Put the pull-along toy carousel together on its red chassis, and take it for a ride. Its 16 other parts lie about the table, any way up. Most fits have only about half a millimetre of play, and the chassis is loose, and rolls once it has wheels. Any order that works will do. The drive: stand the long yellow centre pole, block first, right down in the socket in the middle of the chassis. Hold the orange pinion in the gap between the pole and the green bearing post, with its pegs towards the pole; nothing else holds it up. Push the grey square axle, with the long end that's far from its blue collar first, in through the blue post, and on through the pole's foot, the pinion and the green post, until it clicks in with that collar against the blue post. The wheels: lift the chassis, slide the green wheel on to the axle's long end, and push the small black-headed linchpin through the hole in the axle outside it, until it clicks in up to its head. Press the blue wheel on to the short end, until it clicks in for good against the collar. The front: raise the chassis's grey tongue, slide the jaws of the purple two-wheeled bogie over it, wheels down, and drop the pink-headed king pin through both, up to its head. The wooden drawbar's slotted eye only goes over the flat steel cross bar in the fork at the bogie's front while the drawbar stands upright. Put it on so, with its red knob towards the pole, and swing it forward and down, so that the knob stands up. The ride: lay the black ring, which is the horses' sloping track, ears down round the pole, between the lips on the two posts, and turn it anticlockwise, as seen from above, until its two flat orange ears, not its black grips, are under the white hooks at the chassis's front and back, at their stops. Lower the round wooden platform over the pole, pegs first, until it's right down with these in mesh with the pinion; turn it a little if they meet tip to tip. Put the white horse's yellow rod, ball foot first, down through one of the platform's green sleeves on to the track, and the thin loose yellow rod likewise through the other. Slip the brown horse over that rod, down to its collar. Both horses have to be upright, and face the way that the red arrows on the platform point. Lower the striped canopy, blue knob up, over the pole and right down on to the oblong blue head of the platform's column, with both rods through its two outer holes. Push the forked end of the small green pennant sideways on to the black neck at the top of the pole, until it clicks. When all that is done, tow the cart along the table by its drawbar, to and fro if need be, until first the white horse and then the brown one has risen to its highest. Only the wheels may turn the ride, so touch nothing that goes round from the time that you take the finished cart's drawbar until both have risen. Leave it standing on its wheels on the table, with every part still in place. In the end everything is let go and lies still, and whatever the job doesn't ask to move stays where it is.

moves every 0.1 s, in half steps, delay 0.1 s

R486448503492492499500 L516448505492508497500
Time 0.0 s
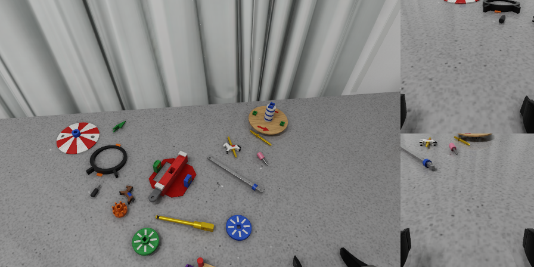C549 R562657299484534593599501516100 L415659286496535594600508501100

R471396507484486499500 L531398513484518495500
R458352518480482498500 L544346526482522494500
R455336530482482496500 L547316538485522493500
R446346541480484494500 L548320551485516493500
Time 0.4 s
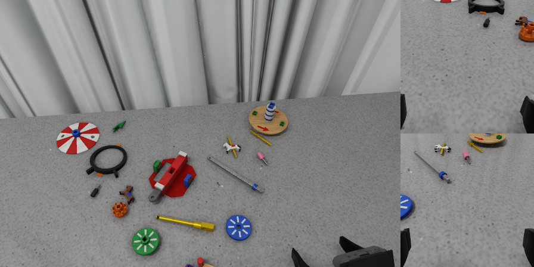C549 R557642301478543587597502524100 L419647287504546589599506492100

R439354549480486494500 L553330559485514493500
R431366554480490494500 L560340566484510495500
R430374558485494493500 L560348570486504497500
R435396556489500493500 L554366567492496497500
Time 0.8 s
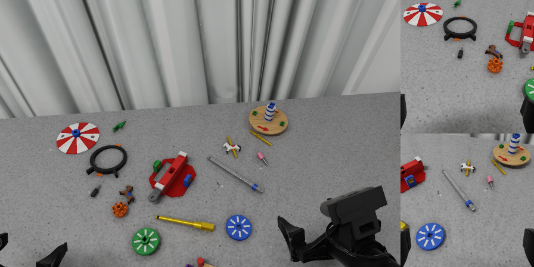C549 R545619308470555578594503534100 L429623297514557581598502481100

R439412551491500491500 L551384559494496495500
R454434538495502493500 L542408544498494496500
R467446527499502494500 L531424533500494498500
R489464515 L512444517504494498500
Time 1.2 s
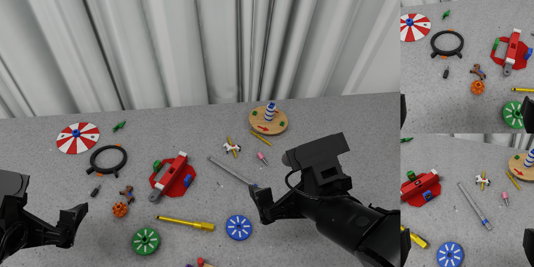C549 R533608316470563572593502537100 L439611307514564575598501481100

R505470507504504498500 L497452506508496497500
R514476503506506499500 L490458499510496497500
R516476501506506499500 L488458497510496497500
R516476501506506499500 L488458497510496497500
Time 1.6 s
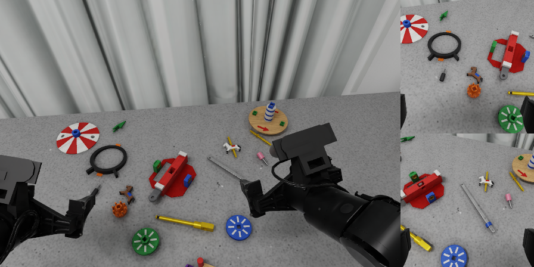C549 R530607318471564571593502537100 L441609309513566574598501481100

R516476501506504499500 L488458497510496497500
R514480501506502499500 L490468497508498497500
R510488499 L492478495
R506492499 L494488495
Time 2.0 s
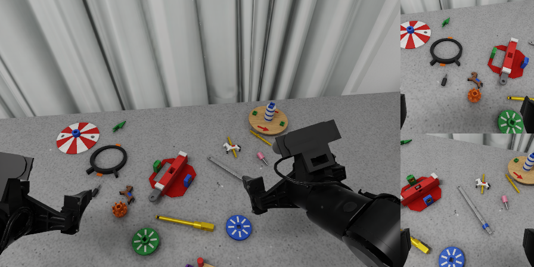C549 R531605318472563572594501535100 L440605309513563577598500483100

R506492499 L496492498
R504494498
R502496498
hold
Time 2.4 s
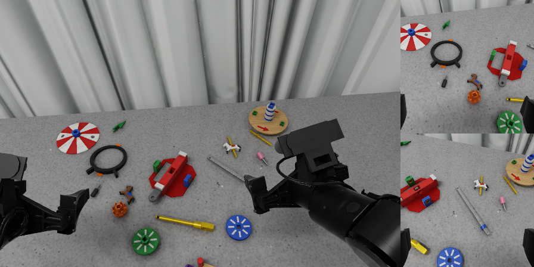C549 R532604318472563573594500535100 L440604309514562577598500483100

hold
hold
hold
L533498509486494479500
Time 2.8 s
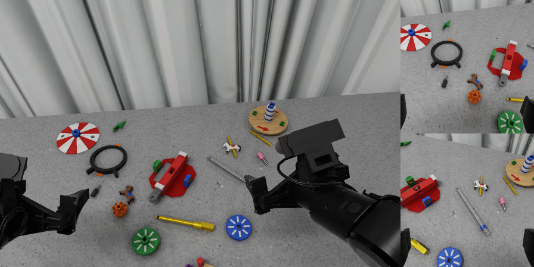C549 R532604318472563573593500536100 L440604309514562577598500482100

L567496518472488455500
L586518522457480442460
L594544523447476439460
L593562519443472440460
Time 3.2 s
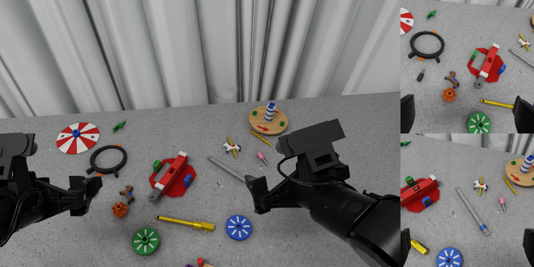C549 R532604318472563573594500535100 L451605312523570568596473494065

L591566514441470440460
L585570510441468442468
L584570506441468444485
L582570506441464448500
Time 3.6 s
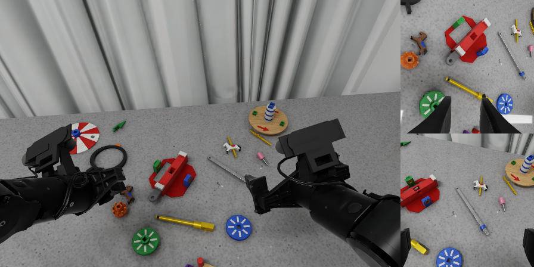C549 R532604318472563573594500535100 L462615315532580551586452520022

L582568504441462448500
L576570501440460452500
L574572501438458452500
L567574496440458458500
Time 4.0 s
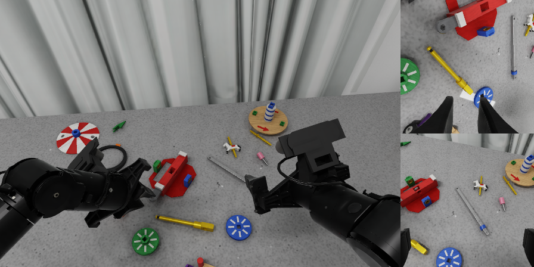C549 R532604318472563573594500535100 L474628318542584534565446553020

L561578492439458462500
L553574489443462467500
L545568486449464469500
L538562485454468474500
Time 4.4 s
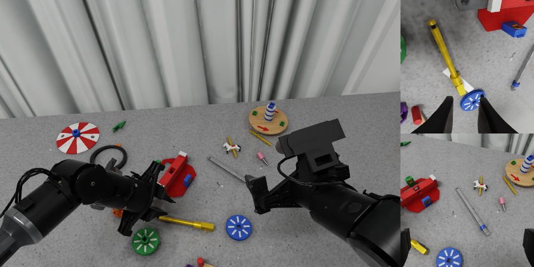C549 R532604318472563573594500535100 L482642321550584520542456580020

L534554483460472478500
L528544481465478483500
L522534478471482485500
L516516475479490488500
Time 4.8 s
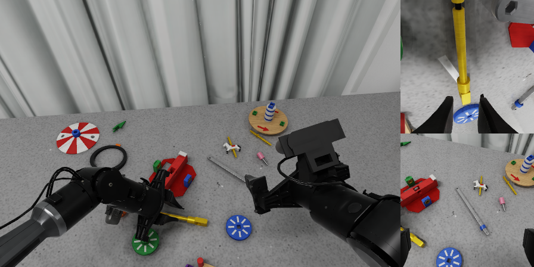C549 R532604318472563573594500535100 L486653322553584514527468591020

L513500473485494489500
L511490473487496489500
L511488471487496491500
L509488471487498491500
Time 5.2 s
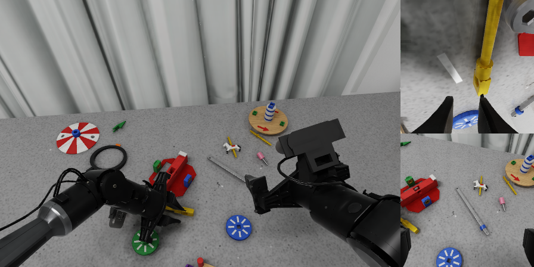C549 R532604318472563573594500535100 L487655322553584514524470592020

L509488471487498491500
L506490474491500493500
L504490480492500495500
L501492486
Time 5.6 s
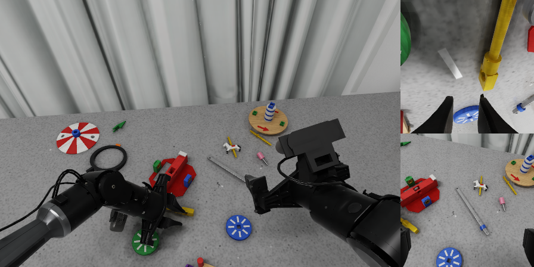C549 R532604318472563573594500535100 L488654320556582511522473594020

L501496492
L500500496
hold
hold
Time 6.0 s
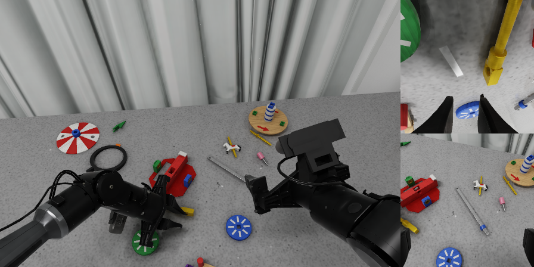C549 R532604318472563573594500535100 L488654319556582510522474594020

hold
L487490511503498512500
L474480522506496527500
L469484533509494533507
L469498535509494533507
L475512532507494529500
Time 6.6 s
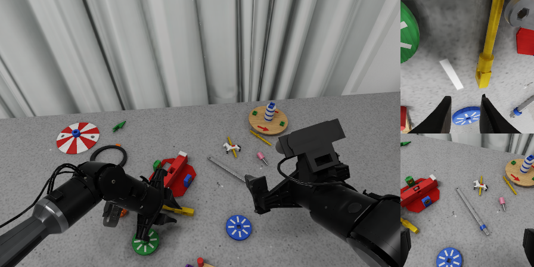C549 R532604318472563573594500535100 L484651322544589513522475594026

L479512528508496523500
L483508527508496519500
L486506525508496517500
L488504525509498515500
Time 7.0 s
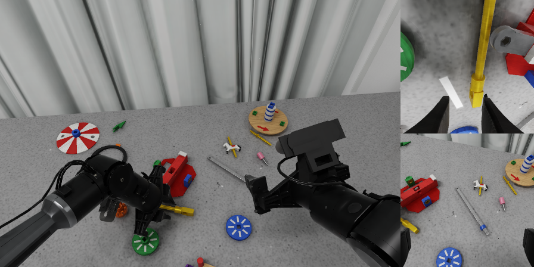C549 R532604318472563573594500535100 L481653324536592515522476595026

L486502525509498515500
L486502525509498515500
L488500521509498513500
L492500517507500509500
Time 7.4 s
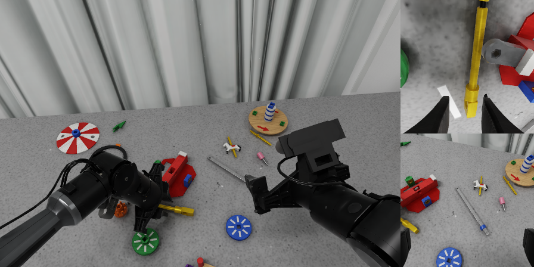C549 R532604318472563573594500535100 L479654326530594518521476595026

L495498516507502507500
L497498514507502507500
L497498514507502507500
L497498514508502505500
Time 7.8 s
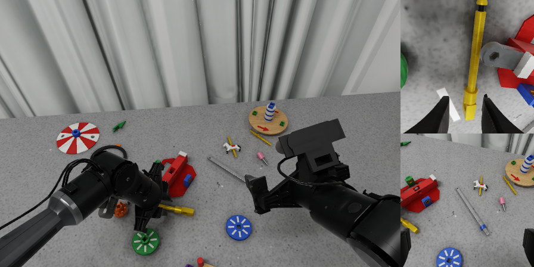C549 R532604318472563573594500535100 L479654327529594518521475595026

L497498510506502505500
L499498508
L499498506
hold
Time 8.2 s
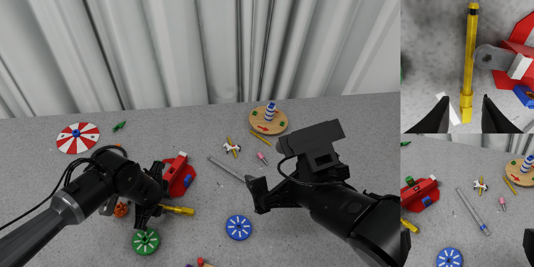C549 R532604318472563573594500535100 L479654328527594520522474594026

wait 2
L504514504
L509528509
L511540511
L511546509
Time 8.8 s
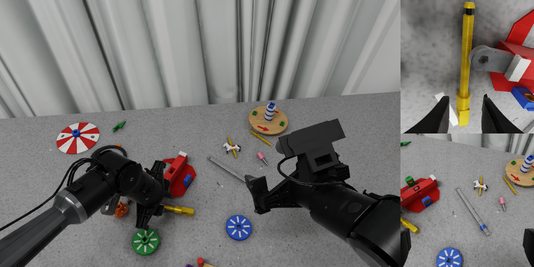C549 R532604318472563573594500535100 L480656329527594521522473594026

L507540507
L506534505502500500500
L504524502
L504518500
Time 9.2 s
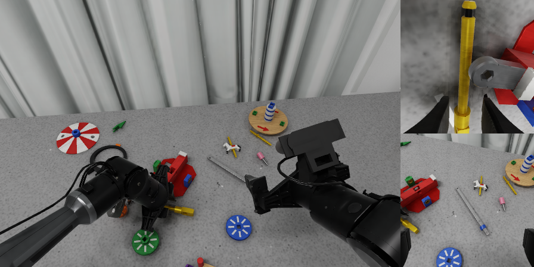C549 R532604318472563573594500535100 L481662331527594521522473594026

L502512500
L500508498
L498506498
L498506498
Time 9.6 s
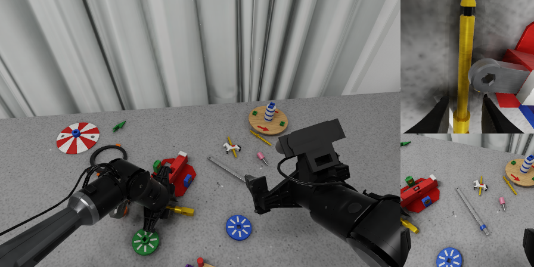C549 R532604318472563573594500535100 L481662331527594522522472594026

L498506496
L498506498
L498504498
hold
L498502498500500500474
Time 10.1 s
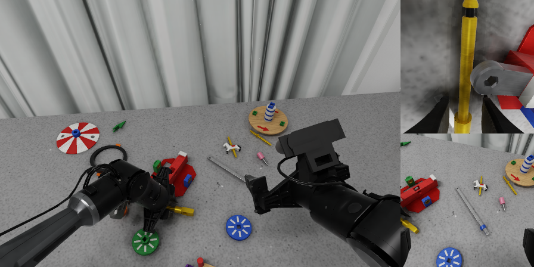C549 R532604318472563573594500535100 L481663331527594522522472594026

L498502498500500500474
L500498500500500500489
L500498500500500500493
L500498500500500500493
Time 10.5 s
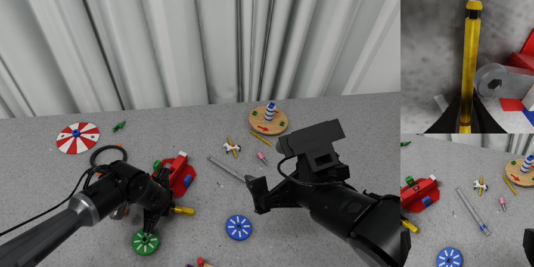C549 R532604318472563573594500535100 L481663331526594521522472594008

L500498500500500500493
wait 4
R447522507498480498500 L500468500
R396544516494460495500 L500438500
R370560520494450495500 L494426518512506501493
R370564518494450497500 L487426535526512502493
R397556510496460500500 L479428556542518506493
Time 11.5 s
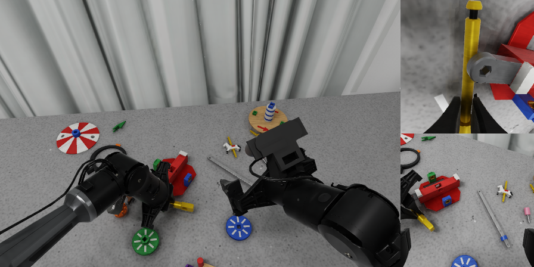C549 R516612321459565564584500554100 L481656332526594523524470592008

R421536505498470502500 L471422576553522509493
R452518500500482502500 L467410593567528512493
R472508495500490502500 L464402603577534517493
R485502493500494504500 L467400599582538524493
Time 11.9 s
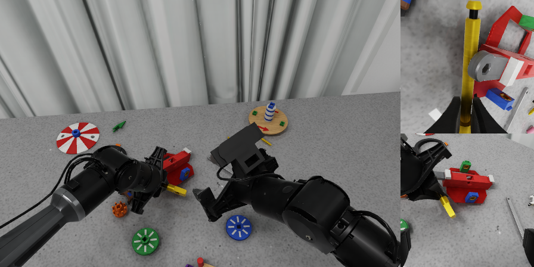C549 R508616322452566558577500564100 L476647343524586544540449577008

R489502493 L469402592582538528493
R489502493 L476402580582540530493
R491500493 L483400573581542532493
R492500495 L492404562581544536493
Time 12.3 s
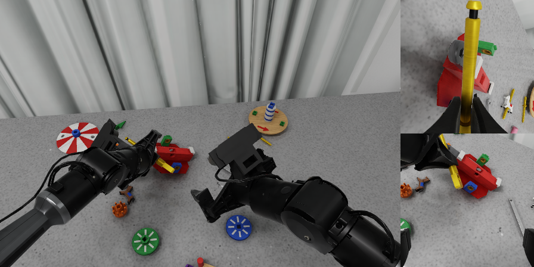C549 R507617322451565558576500565100 L471638354524571566560436548008

R494500495 L497412552577544539493
R496500498 L506422539575546541493
L514424527575548541493
L523434514573550539493
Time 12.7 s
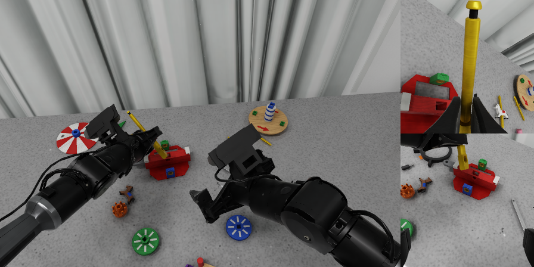C549 R507617322450565557576501565100 L470631361529552581580441509008

L530440505571550539493
L535452495567550536493
L537462487563548534493
L538476481556546527493
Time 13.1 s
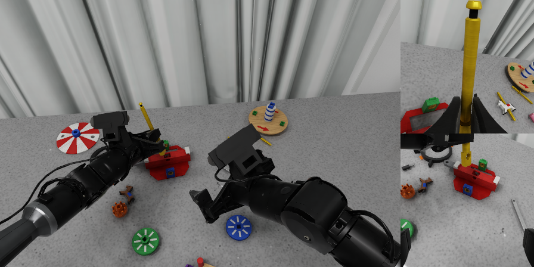C549 R506617322450565557576501565100 L473629361542535584589464471008

L536486477550542523493
L534500477543538518493
L532510477539536516493
L526514478531532509493
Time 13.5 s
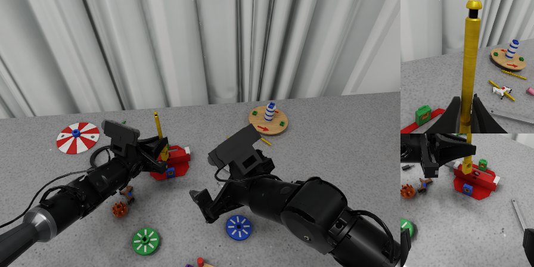C549 R506617322450565557576501565100 L478633358555526579583487446008

L522514480528528507493
L517508486522520500493
L513502489518516498493
L509486495515510493493
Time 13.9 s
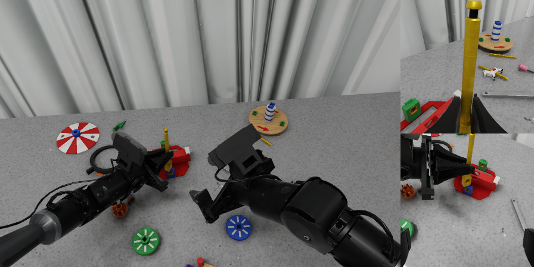C549 R506617322450565557576501565100 L481640354564525573575499434008

L506474501513506489493
L504474502509504489493
L504474502509502489493
L502474502507502489493
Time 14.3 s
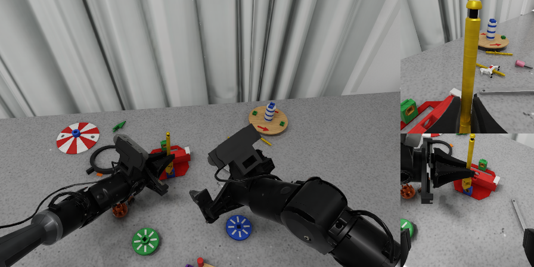C549 R506617322450565557576501565100 L481641354566523572573502432008

L502474502507502489493
L502476502507502491493
L502480502505500492493
L500488502
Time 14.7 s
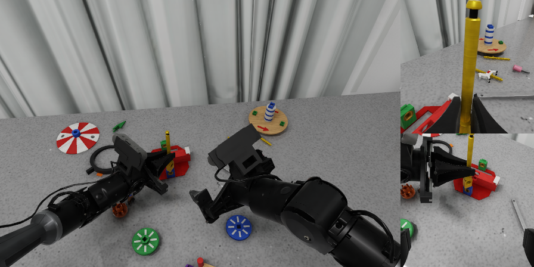C549 R506617322450565557576501565100 L481639353567520571573501431008

L500492502
L500494500
hold
hold
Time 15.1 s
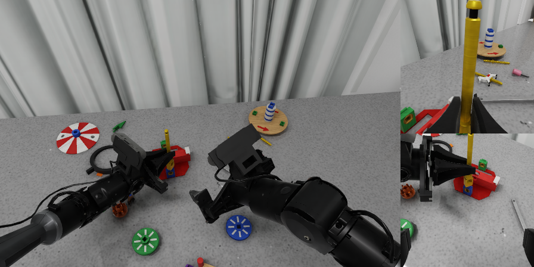C549 R506617322450565557576501565100 L481638354567518572573500432008

R466524541489504491500 L474472502502502498493
R432548582480508482500 L448448501
R423568617470524477460 L426430495
R434576628466538475460 L419420490
R455574614469556483461 L425432487
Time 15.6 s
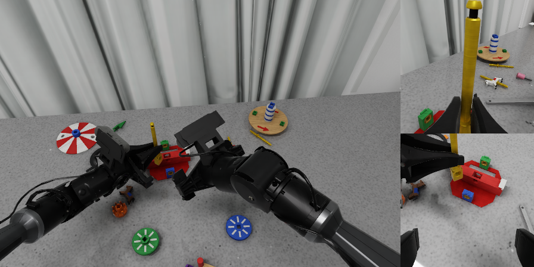C549 R492628338462578550581501559066 L470630354567517572573500432008

R473570596475570490480 L431446486498500502493
R475570556482562494493 L445466489496498504493
R472570523488550495500 L452478494494496503493
R476554500494532495500 L470490501496494504493
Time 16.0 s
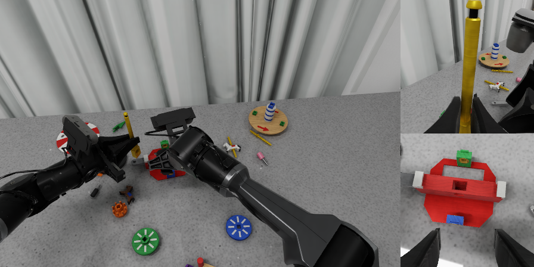C549 R484646351483586547595503530047 L461622351569517570571501430008

R485534493498520496500 L481496506496494502493
R503500494502512496500 L487500511496492500493
R516472501506508499500 L489500513496492500493
R520458504508506499500 L489500515498490500493
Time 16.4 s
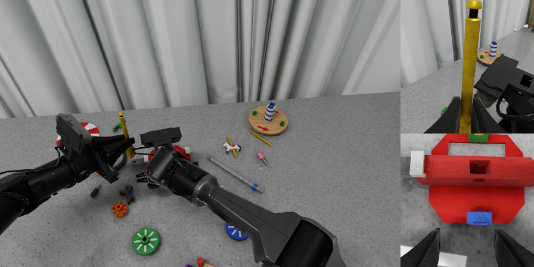C549 R479656349487589545597501524047 L460621350570518569570501429008

R522454504508506499500 L487500515498490500493
R522454504508506499500 L487502513498492500493
R522456502506506499500 L491502511498492500493
R522462500504506498500 L493500507
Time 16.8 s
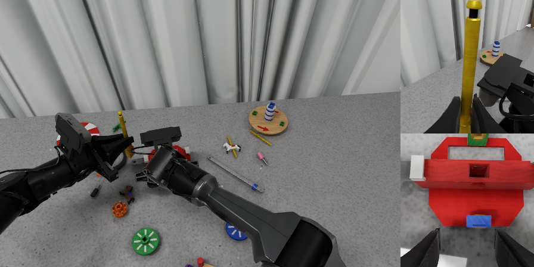C549 R479655350488588546597501524047 L460621351568519571572502430008

R516470497 L495500506
R510482499
R506494501
hold
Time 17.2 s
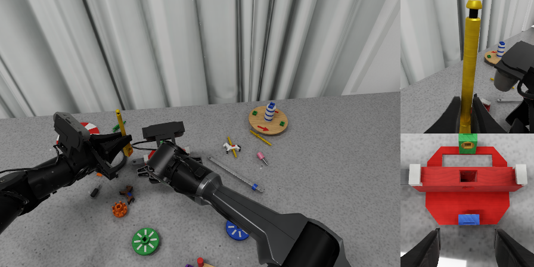C549 R481651350489587548598501522047 L459621352566519572573501432008

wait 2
R499516508
R498528518
R498540524
R495550528
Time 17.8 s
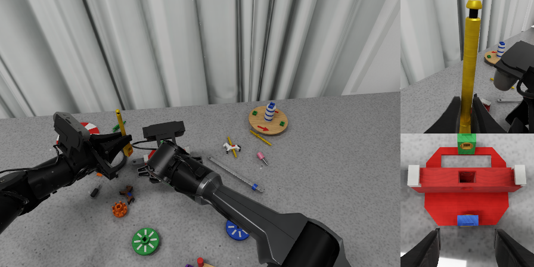C549 R481651351489587548598501522047 L459621352566519572573501432008

R496550524
R496546520
R499538514
R499532512
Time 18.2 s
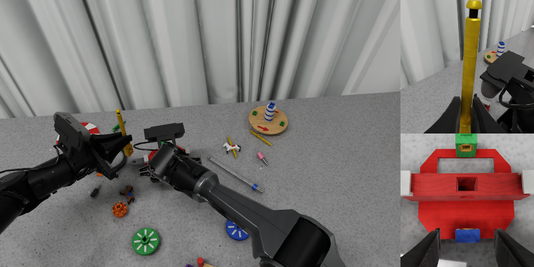C549 R481656354489587548598501521047 L459621352567519572573501432008

R501524508
R501522506
R502520504
R500518502
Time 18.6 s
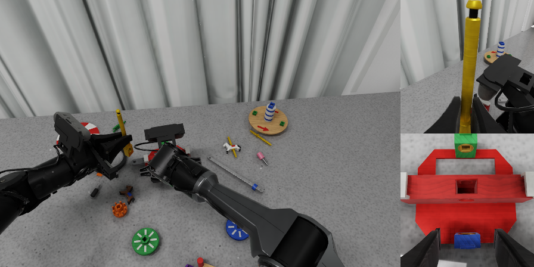C549 R480657355489587548598501521047 L459621352567519572573501432008

R502518502
R500518502
R500516504
R500512502
R502504500
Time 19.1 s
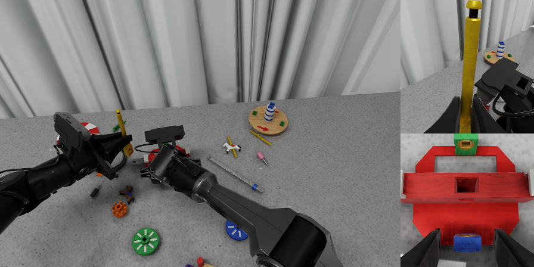C549 R480660355489587548598500522047 L459621352567519572573501432008

R500500500
hold
hold
hold
R500498500500500500460
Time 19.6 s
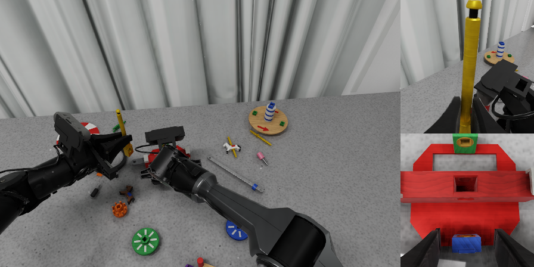C549 R481660355489587548598500522047 L459621352567519572573501432008

R500498500500500500460
R500498500500500500469
R500498500500500500479
R500498500500500500479
